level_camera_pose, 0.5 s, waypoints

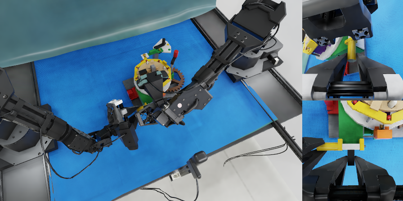R 23 562 255, -18 87 46, 91 -2 41, 11. L -36 570 254, 65 34 68, 30 71 -64, 13. Camera 646, 2 89 46, 100 -2 0
R506640314482587546591498541011 L491643313565534568530571436013

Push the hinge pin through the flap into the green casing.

R506640313482587545591498541037 L491643314565534568530571436000
